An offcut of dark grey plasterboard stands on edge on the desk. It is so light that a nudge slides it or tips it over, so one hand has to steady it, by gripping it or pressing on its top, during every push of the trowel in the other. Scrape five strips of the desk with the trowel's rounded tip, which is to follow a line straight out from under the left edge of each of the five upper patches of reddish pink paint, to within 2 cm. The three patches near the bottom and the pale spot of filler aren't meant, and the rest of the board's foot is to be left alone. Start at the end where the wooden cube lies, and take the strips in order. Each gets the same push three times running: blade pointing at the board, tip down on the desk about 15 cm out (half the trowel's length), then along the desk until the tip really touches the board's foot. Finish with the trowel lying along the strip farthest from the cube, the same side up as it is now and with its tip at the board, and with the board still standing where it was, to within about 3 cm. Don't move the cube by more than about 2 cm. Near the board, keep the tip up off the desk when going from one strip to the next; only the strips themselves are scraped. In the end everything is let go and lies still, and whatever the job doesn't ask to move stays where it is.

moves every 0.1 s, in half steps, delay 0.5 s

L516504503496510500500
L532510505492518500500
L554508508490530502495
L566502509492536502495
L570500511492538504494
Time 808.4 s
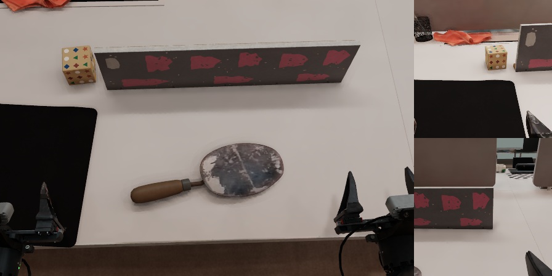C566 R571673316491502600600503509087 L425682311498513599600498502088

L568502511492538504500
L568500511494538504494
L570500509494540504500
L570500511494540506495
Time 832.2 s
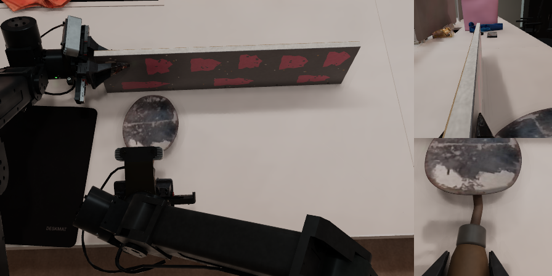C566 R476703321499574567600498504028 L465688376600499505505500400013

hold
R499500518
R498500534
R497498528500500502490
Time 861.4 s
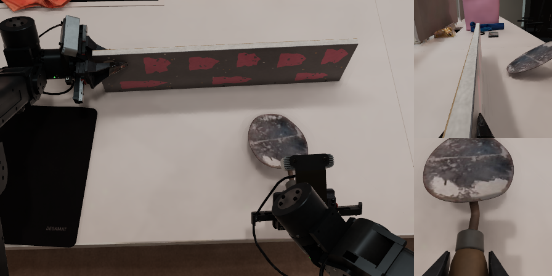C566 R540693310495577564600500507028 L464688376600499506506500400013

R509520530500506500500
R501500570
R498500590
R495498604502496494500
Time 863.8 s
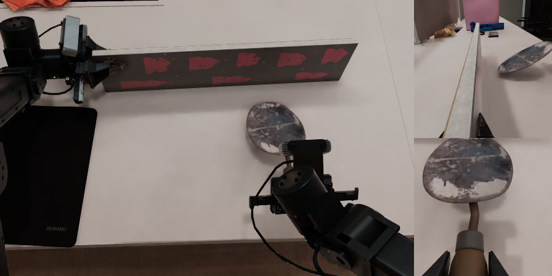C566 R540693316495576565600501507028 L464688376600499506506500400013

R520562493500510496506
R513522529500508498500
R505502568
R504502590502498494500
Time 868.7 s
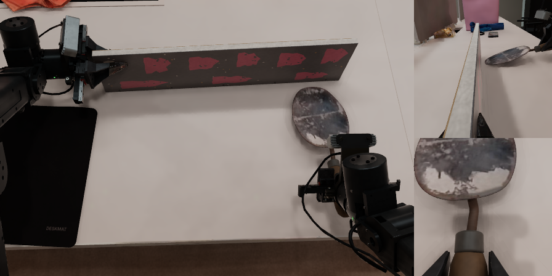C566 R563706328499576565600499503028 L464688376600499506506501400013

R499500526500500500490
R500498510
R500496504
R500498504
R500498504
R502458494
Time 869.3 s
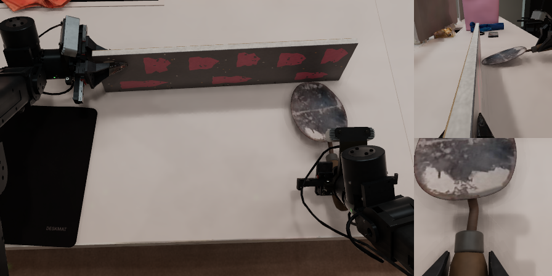C566 R562706331499577564600500503028 L464688376600499506506501400013

R505418486500504500490
R508416446498504500490
R514440411492504498490
R515472385486504497490
R517484383486504497490
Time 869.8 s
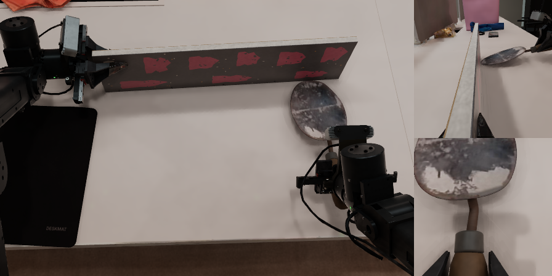C566 R562705331499577564600499503028 L464688376600499506506501400013

R517504385488504497490
R519524387486506495490
R518562411488506495490
R519588437494508496490
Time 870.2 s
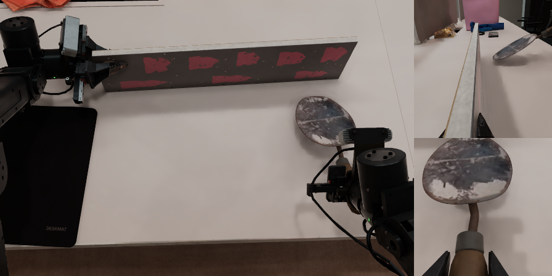C566 R563691321498577563600500503028 L464688376600499506506501400013

R515562487498508494506
R513534519496506494500
R505514562504504496500
R496514584508500498500
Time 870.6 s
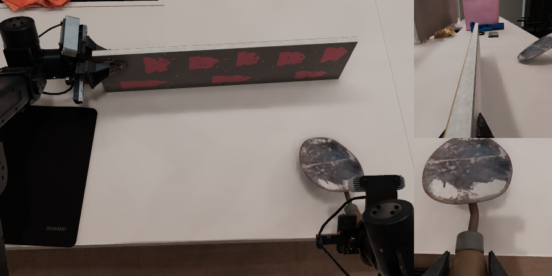C566 R564691300496581559600501505028 L464688376600499506506501400013

R491514602510498498500
R489512610510496498500
R491508610512496499500
R489504608512498501500
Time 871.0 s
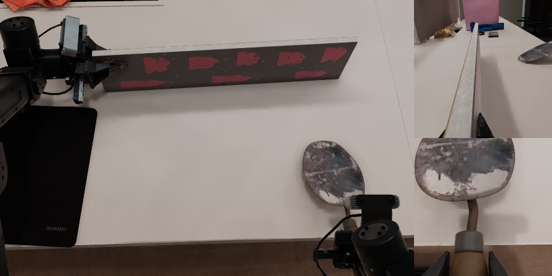C566 R565701299499581559600500501028 L464688376600499506506501400013

R492500582510498500500
R493500558508498500500
R497500528504500500490
R500498510
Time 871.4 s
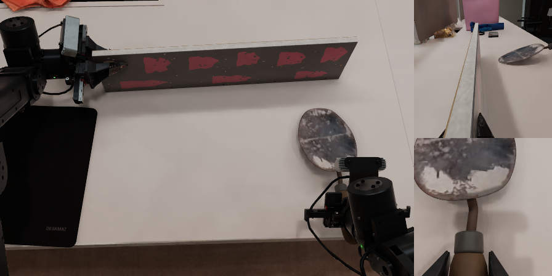C566 R564705318500579561600499501028 L464688376600499506506501400013

hold
hold
hold
R502460494
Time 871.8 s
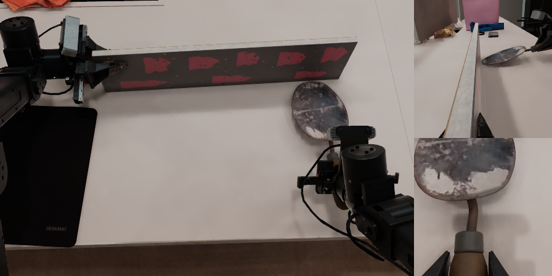C566 R563706332499576565600499502028 L464688376600499506506501400013

R503422484498500500490
R505418444496500500490
R508442406490500500490
R513476380484502497490
R517488379484504495490
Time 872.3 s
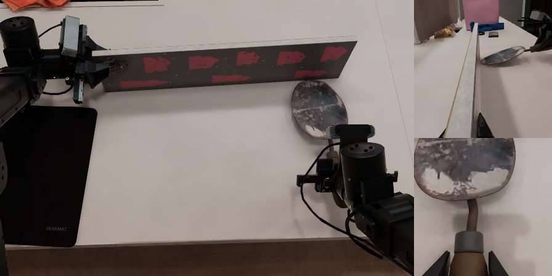C566 R563705332499576565600499502028 L464688376600499506506501400013

R517506383488504495490
R519526385486506495490
R518564409488506495490
R519590435494508496490
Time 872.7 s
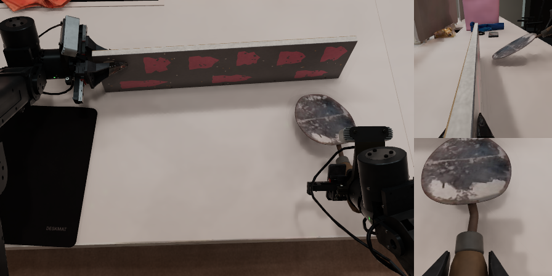C566 R563690321498577564600501503028 L464688376600499506506501400013

R515562487498508496506
R513534519496506494500
R505516562502502496500
R496518584506498496500
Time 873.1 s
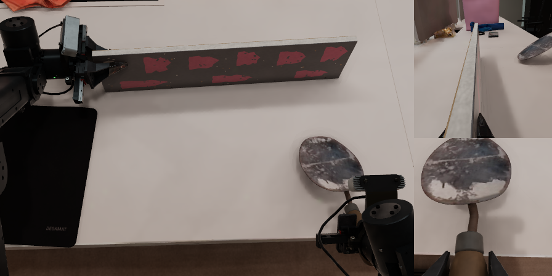C566 R564691300497581559600501505028 L464688376600499506506501400013

R491518602508496498500
R489516608510496498500
R489510608512498501500
R489504608512498501500
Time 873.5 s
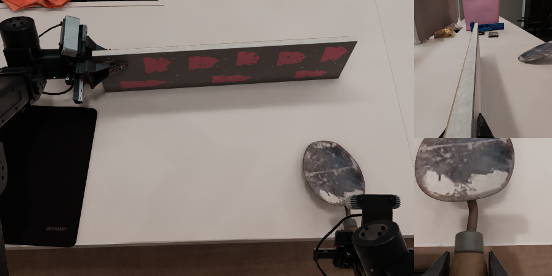C566 R565700299499581559600500500028 L464688376600499506506501400013

R492502582508498500500
R493502558506498500500
R497502526502498500490
R500502508
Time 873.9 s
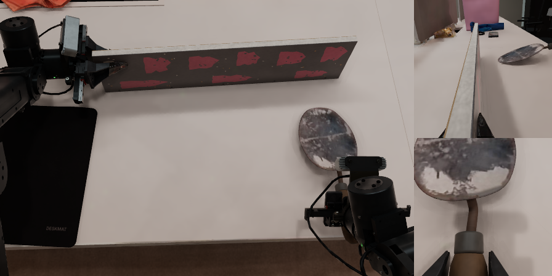C566 R564705318501579561600499500028 L464688376600499506506501400013

hold
hold
hold
R498488500508500500490
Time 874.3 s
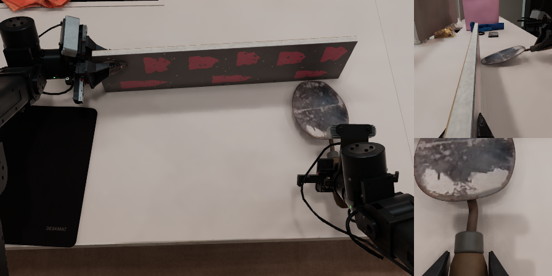C566 R563705332500576565600499501028 L464688376600499506506501400013

R498478498514500499490
R500498496522502499490
R502524496526502499490
R504532498524502499490
R504524504526502499490
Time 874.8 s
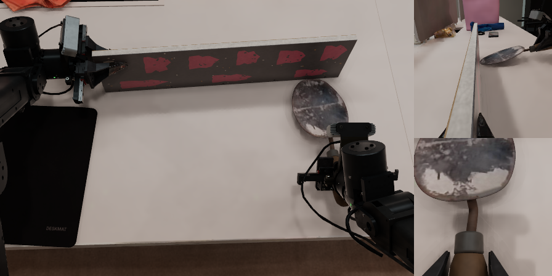C566 R563705333499576565600500501028 L464688376600499506506501400014

R502510510524502501490
R502504508520504501490
R502500504510502500490
hold
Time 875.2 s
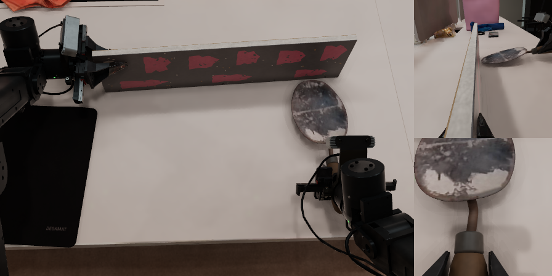C566 R563709330499569572600499502028 L464688376600499506506501400014

R502502498
R502502498
R502502496
R502502498
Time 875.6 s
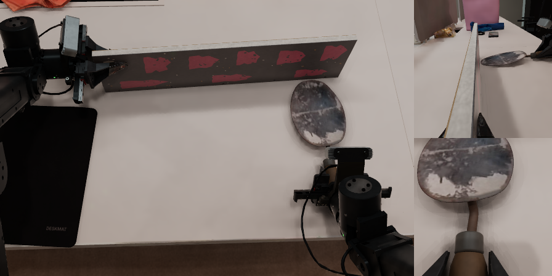C566 R563712331499560580600500502028 L464688376600499506506501400014

R504502498
R502502498
hold
hold
hold
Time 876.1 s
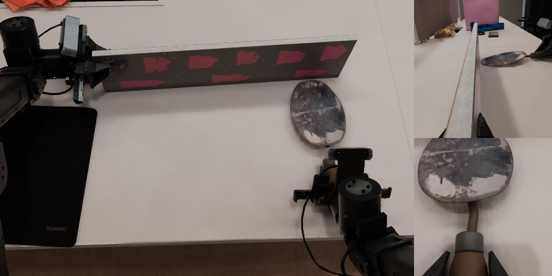C566 R563712332499559580600500502028 L464688376600499506506501400014

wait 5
R502502498500502498534 L500500500500500500540
R502502498500500498534 L500500500500500500540
R498504498498498500523 L500500504502498502537
R496506496498498502506 L496496510504496502518
R496506496 L496496510504496502505
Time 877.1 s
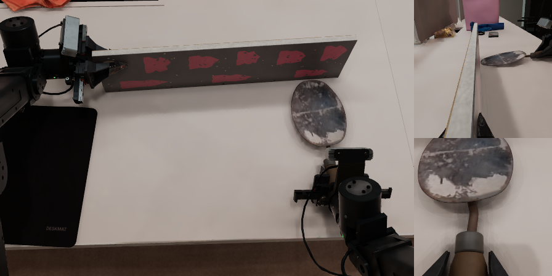C566 R563712331499559581600500501028 L464688376600499506506501400013

R498504498 L498496508504496502500
L500498508
L500498504
R500480500 L500472502
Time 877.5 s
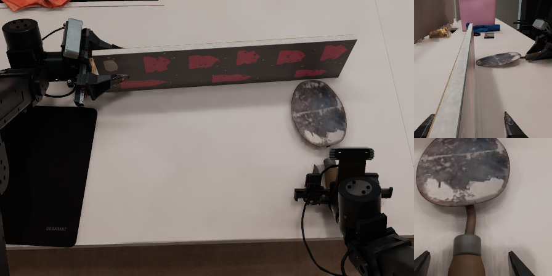C566 R564711332501558581600499500059 L465689375600498503503498400053

R500458500 L500448502
R500438496498500500505 L500416502
R502430492496500498505 L500398502
R501430482494500498524 L500398490500500500512
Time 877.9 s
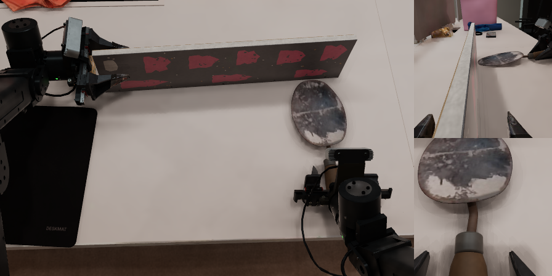C566 R563712332500559581600499501060 L465689375600499504504499400057

R501432476494500498522 L501402480498500500512
R505464480494502498511 L501442486496500500507
R507492488 L500480494
R504504494
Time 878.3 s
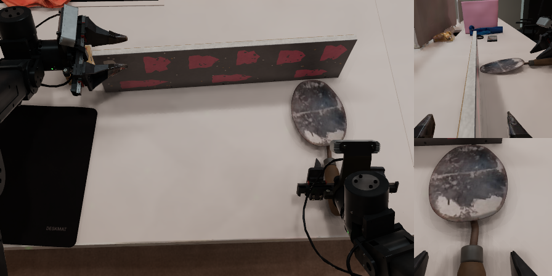C566 R563701332499557582600500501063 L465678376600499505505500400057

hold
R502496502
R502496502
hold
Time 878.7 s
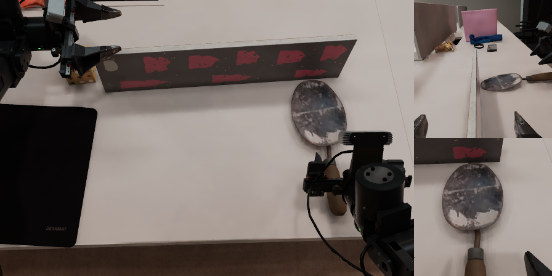C566 R563691329499558581600499502086 L465663374600499505505502400068

hold
hold
hold
hold
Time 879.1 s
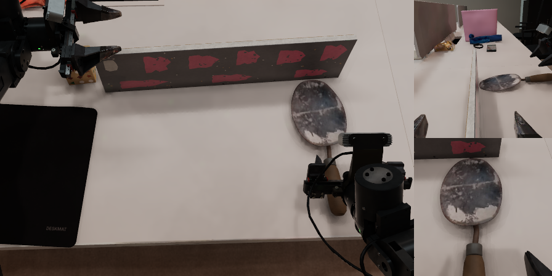C566 R563691329499559580600499501086 L465663374600499505505500400069

hold
hold
hold
hold
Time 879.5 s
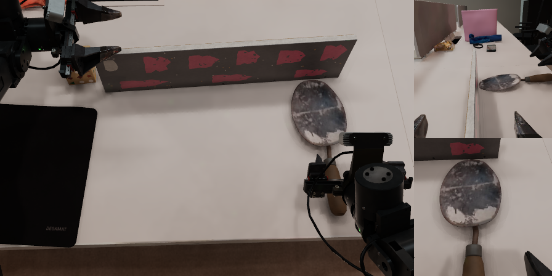C566 R563691329500559581600499501086 L465663374600499505505500400069

hold
hold
hold
hold
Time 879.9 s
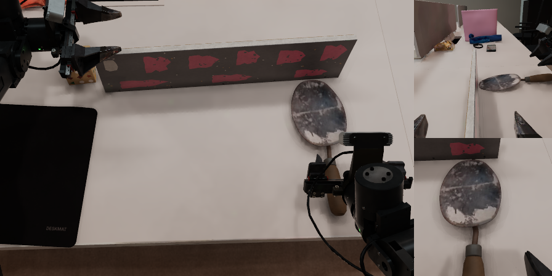C566 R563691329500559581600499501086 L465663374600499505505500400069

hold
hold
hold
hold
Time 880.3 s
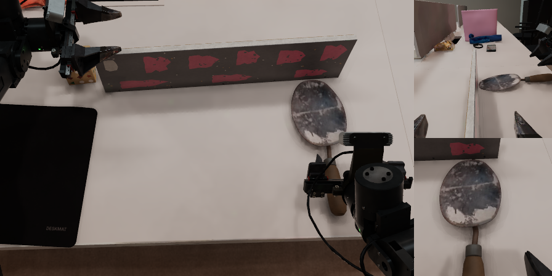C566 R563691329500559581600499501086 L465663374600499505505500400069

done
